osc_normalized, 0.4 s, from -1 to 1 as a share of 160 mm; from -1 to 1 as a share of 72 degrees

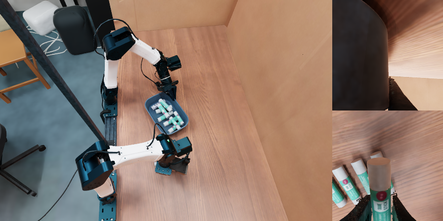R 258 -159 86, -2 0 -100, -30 -95 0, 18. L 342 208 58, 28 -70 -66, 87 47 -13, 4. Camera 242 -423 1034, 5 50 -87, 99 -10 -1

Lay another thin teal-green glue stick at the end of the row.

[-0.035, -0.082, -0.314, 0.001, 0.021, 0.095, 0.71, 0.000, 0.000, 0.003, 0.000, 0.000, 0.000, 1.00]
